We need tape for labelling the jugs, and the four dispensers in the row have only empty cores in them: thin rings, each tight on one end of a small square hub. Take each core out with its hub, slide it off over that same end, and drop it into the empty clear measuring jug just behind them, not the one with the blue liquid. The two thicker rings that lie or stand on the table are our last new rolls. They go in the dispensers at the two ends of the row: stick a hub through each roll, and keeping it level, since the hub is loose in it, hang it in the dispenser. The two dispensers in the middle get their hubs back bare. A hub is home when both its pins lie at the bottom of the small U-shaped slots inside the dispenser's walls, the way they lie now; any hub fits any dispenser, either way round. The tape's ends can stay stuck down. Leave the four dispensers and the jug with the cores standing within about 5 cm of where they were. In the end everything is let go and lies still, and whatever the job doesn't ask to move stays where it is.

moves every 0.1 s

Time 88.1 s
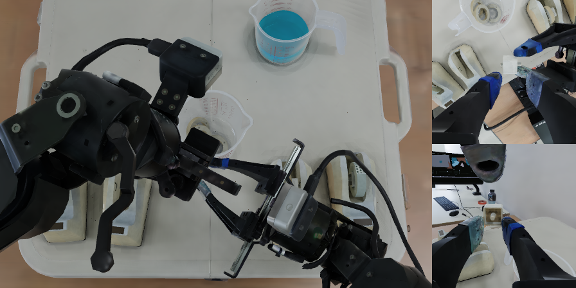C573 R487639285414479546548496588017e550611228 L487632287523596514586487450025e430590250

L498513499
L499514498
L501513496e500497502
L502509498e500495504
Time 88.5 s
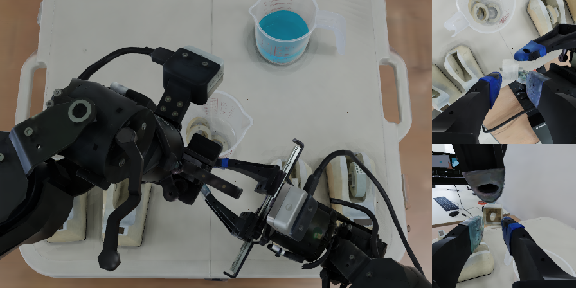C573 R487639285414479546548496588017e550611228 L487636286523596514586487451025e430590250

L499507500
L499504501
L499503499
L500503498499500501475
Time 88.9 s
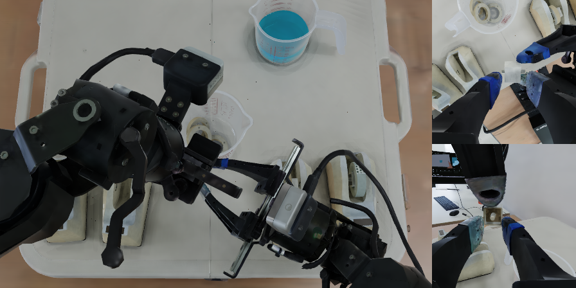C573 R487639285413480546547496588017e550611228 L487637287522597514586488451021e430590251

L500502498499500501475
L500502498499500500483
L500502499499500500483
L500502499499500500483
hold
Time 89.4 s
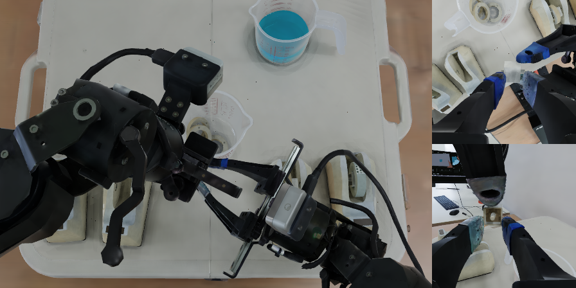C573 R487639285413480546547496588017e550611228 L487637287522597514586487451017e430590251

hold
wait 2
R500500500501500499514
R500500500501500500514
R500500500500500500510
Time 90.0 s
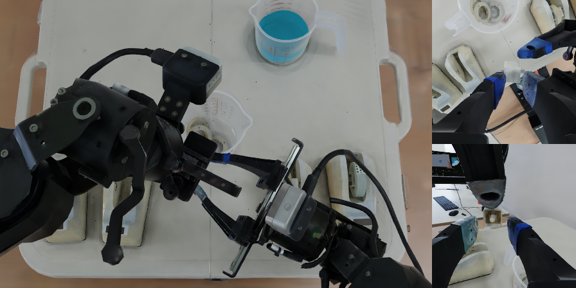C573 R487639285414479546548495588029e551611228 L487638287522597514587487452017e430590251

hold
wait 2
R506500497
R512499493
R519500492497503498500 L494505497502496501490
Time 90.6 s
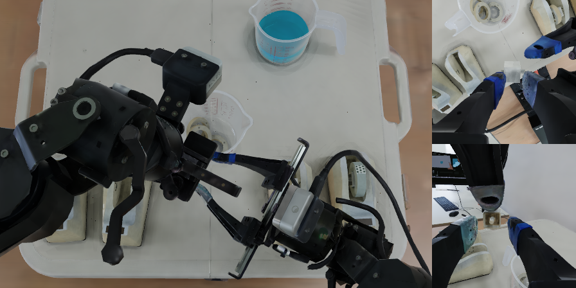C573 R489637284414479546548495588029e553611227 L486638287521597515587488453017e429590250

R522502491493505496500 L487511495504492501490
R518504494490507494500 L478519489506488502490
R513506499488509493500 L473524487508485502490
R509505500486510493500 L472526484508484502490
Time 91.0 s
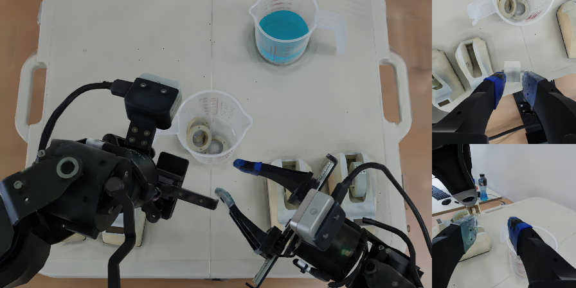C573 R495639283417492556556502583029e561609220 L479644286516595527594494467017e424593243

R508504500486510493500 L472526483507484502490
R509504500487510493500 L472529488507486502490e498526456
R509505500487510493500 L472534492505486500490
R509505500487510493500 L477535501502491500490
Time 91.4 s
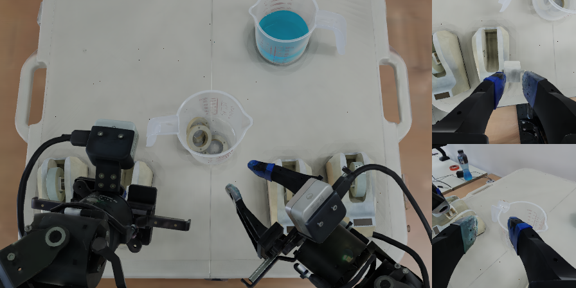C573 R499642284429516568570512570029e565606214 L467657282507591541599498487017e422601228

R508505500487510493500 L480534508500496501490
R508505501487509493500 L487524510e512512491
R508504501487509493500 L494516505e512512492
R509504502487510492500 L498508501
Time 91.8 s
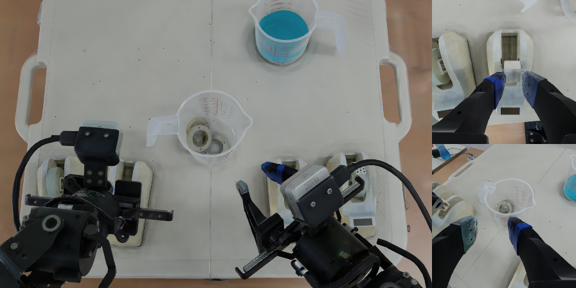C573 R502645285442538573581516556029e567605212 L462665286505591542599499489017e425605224

R509504501486510493500 L499503500
R508503501487510493500
R508503502487510493500e493505501
R507503503487510493500e491506504 Le506506495
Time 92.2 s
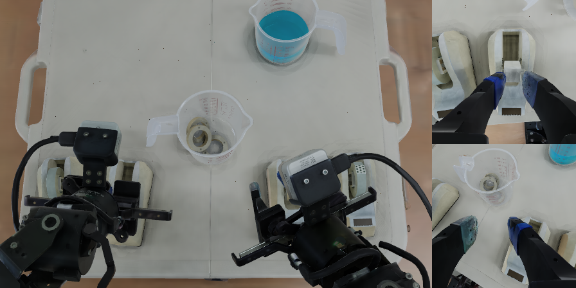C573 R507649285459560569590516540029e566606212 L462665286505591542599500490017e425605224

R506501504488510494500 Le507507493
R506501504488510494500 L501501498
R507502504488510493500
R506502503488509493500
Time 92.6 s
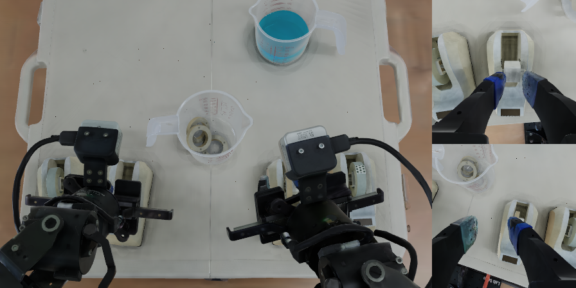C573 R511650286476576561597512523029e562608217 L462666286505591542599499490017e427606223

R506503503488509493500
R506506504487510493500e479509512
R507509504487510493500e476510511 Le507506494
R505516502488510495495 Le508507494
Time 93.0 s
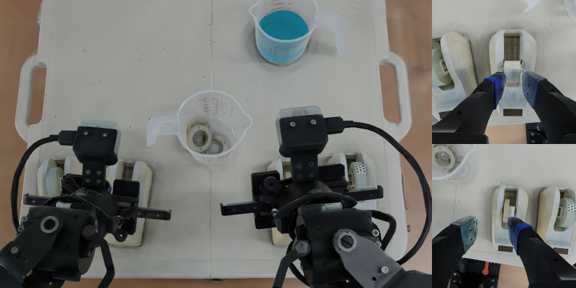C573 R513654286492587548600505508028e555611222 L461666286505591542599499490017e427607221

R507522503489509494495 L502501499
R505520501493505496495
R501515500498502499500e482508491
R500509499e486508489
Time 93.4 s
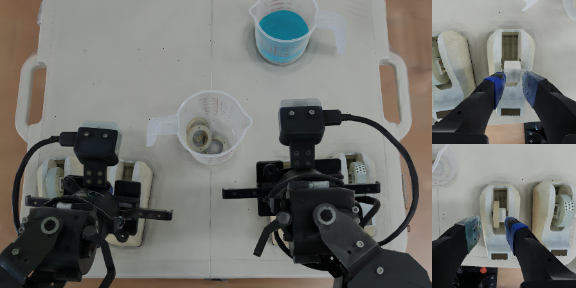C573 R515659288499590543600500501023e550613224 L462666286505591542599499490017e428608221

R498506496
R500502498
R501501499
hold
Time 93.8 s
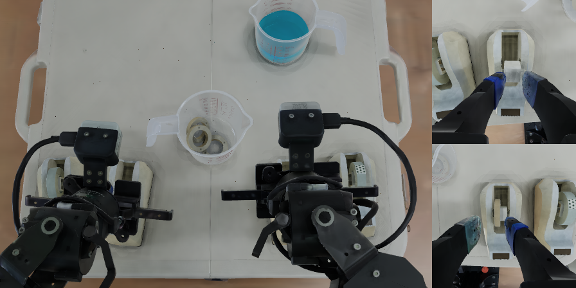C573 R515660288499591542600500501023e548613223 L462666286505591542599499490017e429608221

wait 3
L499502502
L499504505
L499504506
L500503506501499500490
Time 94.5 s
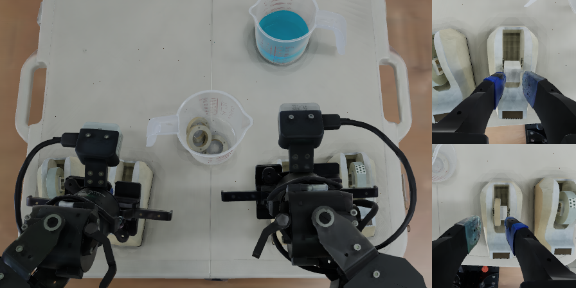C573 R515660287499591542600501501023e548613223 L461668286505592540600499490017e429608221

L500503505
L500504503
L500500500
L500500500
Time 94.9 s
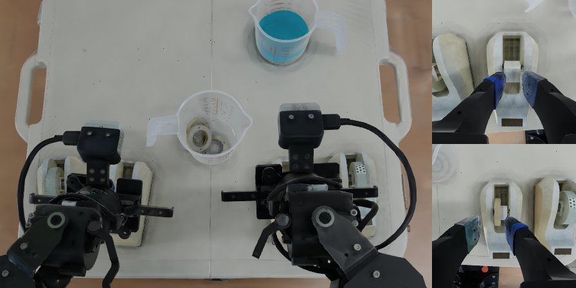C573 R515660287499591542600501501023e548613223 L462669287505591542600499490017e430609221

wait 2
L501499502
L501499502
L500500503
L500501502
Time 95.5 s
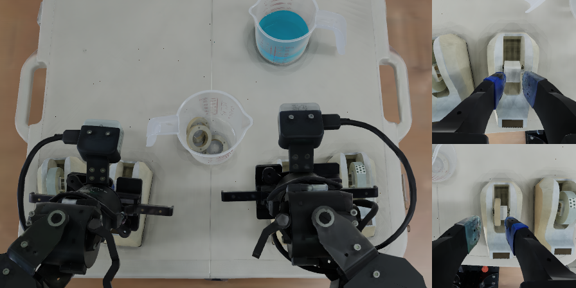C573 R515660287499591542600501501023e548613223 L461669287504591541600500491017e430609222

hold
L501501501
hold
Le504503497
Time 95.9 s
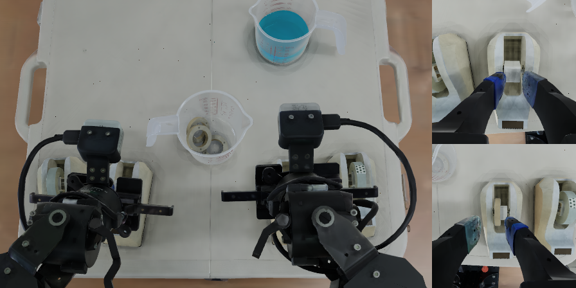C573 R515660287499591542600501501023e548613223 L461669288504591541600500491017e431609222

Le503502497
hold
hold
hold
R501507499 L499500500500500500514
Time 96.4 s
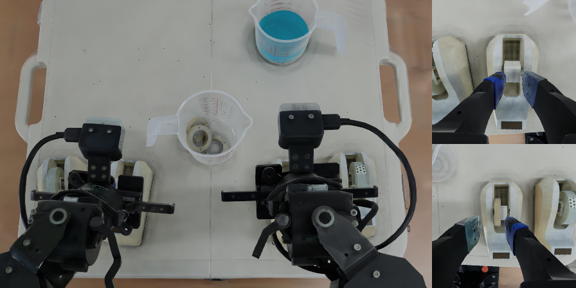C573 R515660288499591542600501501023e548613223 L462669288505591542600499491018e431609221

R502515498500499500500 L499501499500500500510
R502517497 L499494500500500500507
R500514498e489504492 L500487500
R499509500e487505493 L501475501
